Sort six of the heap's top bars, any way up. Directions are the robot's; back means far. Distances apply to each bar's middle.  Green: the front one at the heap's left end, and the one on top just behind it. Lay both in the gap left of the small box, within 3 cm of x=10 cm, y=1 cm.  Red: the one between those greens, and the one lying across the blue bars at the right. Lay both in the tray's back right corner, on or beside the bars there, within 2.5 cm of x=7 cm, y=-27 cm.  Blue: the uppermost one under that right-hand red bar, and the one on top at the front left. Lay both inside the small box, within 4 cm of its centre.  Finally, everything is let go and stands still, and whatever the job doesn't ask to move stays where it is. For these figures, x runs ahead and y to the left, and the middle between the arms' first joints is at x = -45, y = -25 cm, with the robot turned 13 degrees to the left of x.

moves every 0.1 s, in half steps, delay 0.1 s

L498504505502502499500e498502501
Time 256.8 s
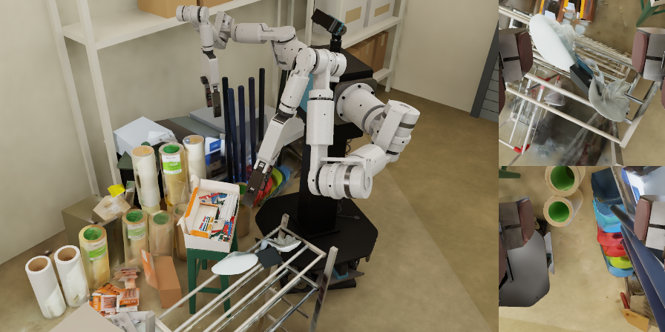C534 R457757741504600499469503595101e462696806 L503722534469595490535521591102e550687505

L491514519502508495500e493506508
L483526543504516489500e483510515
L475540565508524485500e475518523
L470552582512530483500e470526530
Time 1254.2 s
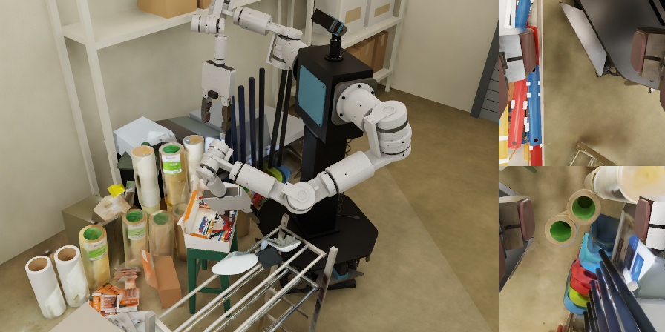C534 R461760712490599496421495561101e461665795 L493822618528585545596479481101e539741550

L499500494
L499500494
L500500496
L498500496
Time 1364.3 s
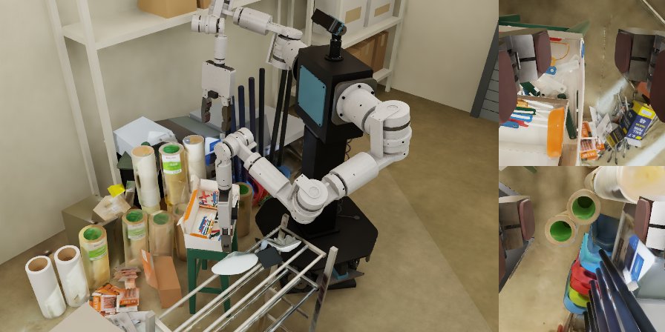C534 R461760712490599496421495561101e461665795 L478816580502599511493511401070e542731528

hold
hold
hold
hold
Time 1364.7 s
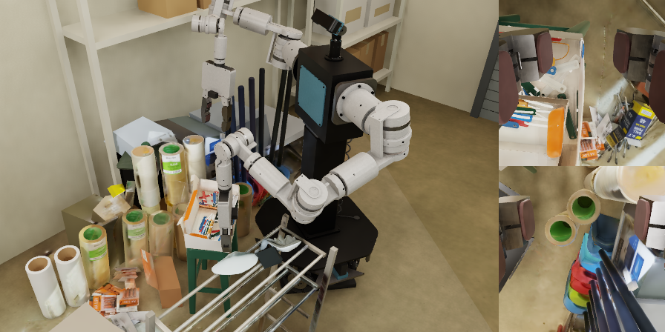C534 R461760712490599496421495561101e461665795 L478816580502599511493511401070e542731528

L501500502500500500460
L500500504500500500460
L500498504500500500489e502520519
L500498504500500500480e502526523
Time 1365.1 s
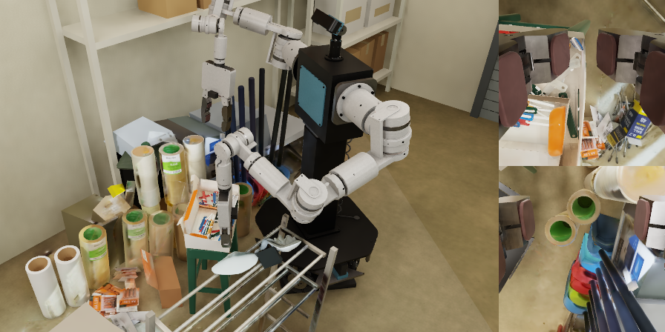C534 R461760712490599496421495561101e461665795 L477816580501599511493511401023e542732529

L502500510
L503500505
hold
hold
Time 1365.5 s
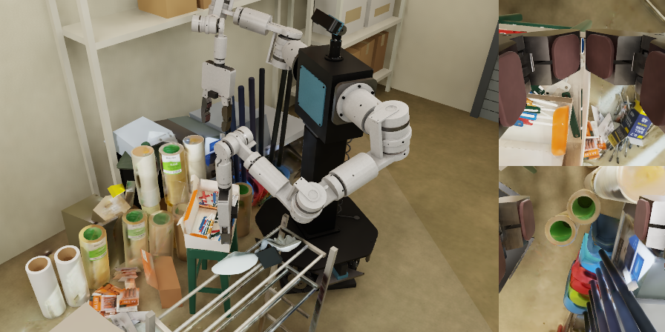C534 R461760712490599496421495561101e461665795 L478816581502599512493512401011e542734532

hold
L500500500500500500506
hold
hold
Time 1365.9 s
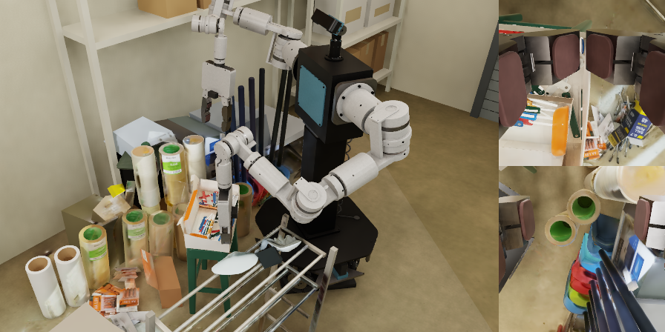C534 R461760712490599496421495561101e461665795 L478816581502599512493512401012e542734532

L500500500500500500506
hold
hold
hold
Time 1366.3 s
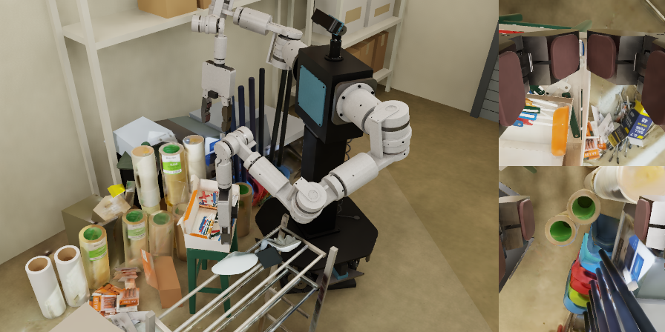C534 R461760712490599496421495561101e461665795 L478816581502599512493512401011e542734532

hold
L500500500500500500507
hold
hold
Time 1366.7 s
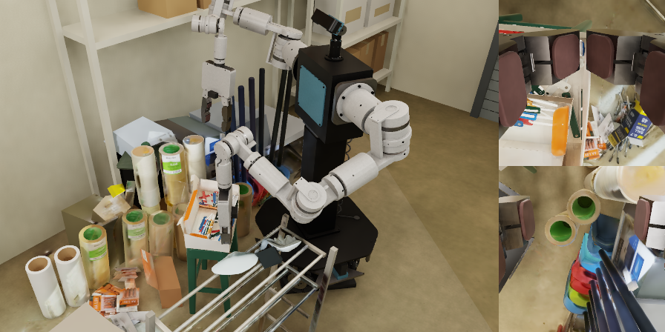C534 R461760712490599496421495561101e461665795 L478816581502599512493512401012e542734532

hold
hold
hold
hold
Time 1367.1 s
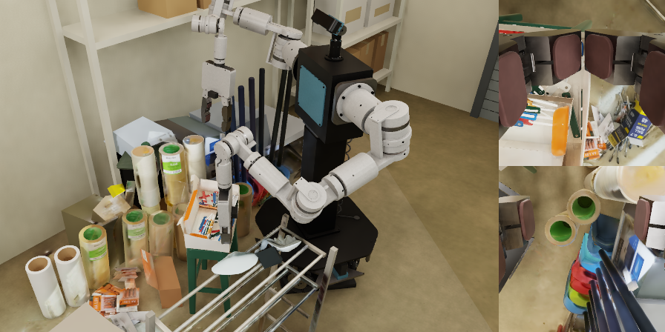C534 R461760712490599496421495561101e461665795 L478816581502599512493512401011e542734532

L500500500500500500506
hold
hold
hold
